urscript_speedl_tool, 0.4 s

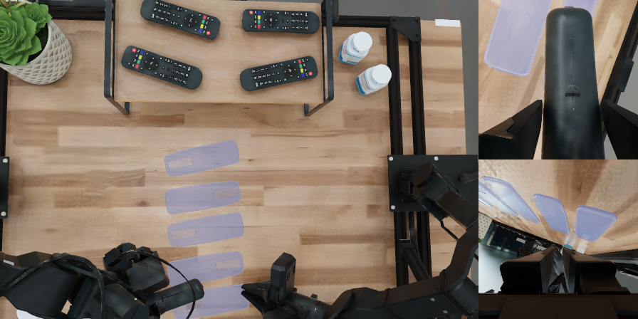R 84 781 -201, -82 53 20, 0 35 -94, 10. L -93 745 -208, 46 81 -36, 39 -55 -74, 42. Camera 851, 9 99 8, 100 -9 0

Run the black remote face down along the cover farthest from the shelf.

speedl(in_tool([0.020, 0.037, 0.016, -0.29, 0.04, 0.17]), a=5) # right
rq_move(224) # right
speedl(in_tool([-0.046, 0.012, 0.022, 0.37, -0.02, 0.40]), a=5) # left
rq_move(255) # left
